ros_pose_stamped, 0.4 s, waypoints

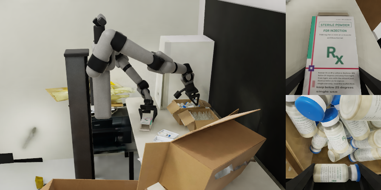R 555 78 128, 35 0 -94, 0 100 0, 59. L 256 88 20, -22 -71 -67, -96 29 1, 70. Camera -59 -1743 866, 15 93 -34, 99 -16 0
right_pose: {position: {x: 0.5555, y: 0.0782, z: 0.1278}, orientation: {x: 0.001, y: 0.984, z: 0.000, w: 0.179}}
right_gripper: {position: 0.0593}
left_pose: {position: {x: 0.2562, y: 0.0882, z: 0.0199}, orientation: {x: 0.547, y: -0.732, z: 0.240, w: 0.328}}
left_gripper: {position: 0.0695}

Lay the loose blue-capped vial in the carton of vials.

right_pose: {position: {x: 0.5559, y: 0.0824, z: 0.1088}, orientation: {x: -0.002, y: 0.984, z: 0.004, w: 0.176}}
right_gripper: {position: 0.0526}
left_pose: {position: {x: 0.2565, y: 0.0882, z: 0.0201}, orientation: {x: 0.547, y: -0.732, z: 0.241, w: 0.327}}
left_gripper: {position: 0.0668}
